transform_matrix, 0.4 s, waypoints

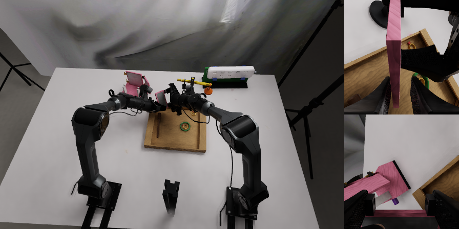R 460 43 113, 54 58 -61, -57 -27 -77, 72. L 410 69 98, 23 -80 -55, -54 -58 61, 22. Camera -119 -6 930, 51 2 -86, 5 -100 0
right matrix: 0.613 -0.574 0.543 0.460 -0.768 -0.274 0.578 0.043 -0.183 -0.772 -0.609 0.113; gripper: 0.072
left matrix: 0.810 -0.538 0.232 0.410 -0.154 -0.577 -0.802 0.069 0.565 0.614 -0.551 0.098; gripper: 0.022

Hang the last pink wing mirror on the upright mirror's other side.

right matrix: 0.614 -0.573 0.543 0.460 -0.768 -0.274 0.578 0.043 -0.183 -0.772 -0.609 0.113; gripper: 0.031
left matrix: 0.810 -0.532 0.248 0.414 -0.145 -0.591 -0.794 0.071 0.569 0.607 -0.555 0.096; gripper: 0.023
